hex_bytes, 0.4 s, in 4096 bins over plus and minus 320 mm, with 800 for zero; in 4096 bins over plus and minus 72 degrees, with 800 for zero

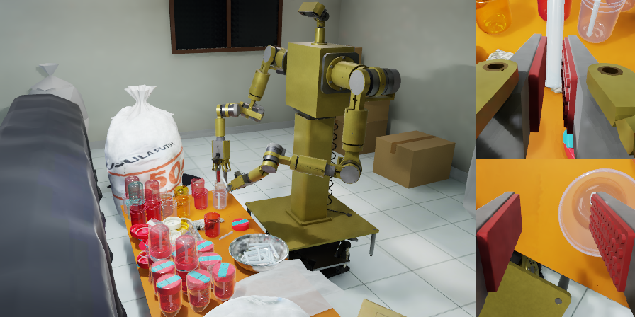R -82 827 1950, 2 97 -24, -70 19 69, 39. L -36 782 1738, -45 57 69, 84 0 55, 9. Camera 997, 0 34 94, 100 0 0

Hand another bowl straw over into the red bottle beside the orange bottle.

97F5D9731ADA7DDB26861800800800800800800E74
